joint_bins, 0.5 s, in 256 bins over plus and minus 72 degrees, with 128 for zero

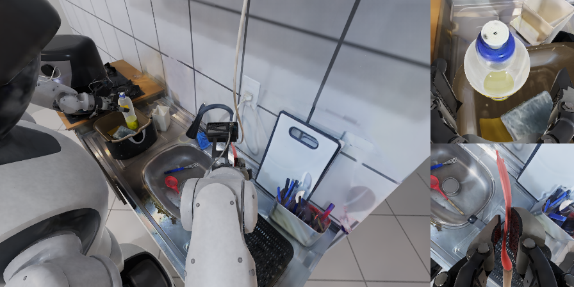R joints 40 -1 -10 -136 4 6 56, 393 -211 372, 65 43 -62, 65 -75 16, 9. L joints 59 16 -19 -102 -3 -7 21, 398 551 169, 87 -5 -49, -6 -100 1, 106. Camera 127 -417 809, 48 50 -72, 73 -69 1

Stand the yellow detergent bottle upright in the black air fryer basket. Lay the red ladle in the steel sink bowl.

104 83 135 139 127 124 133 0 128 159 136 112 141 104 143 223
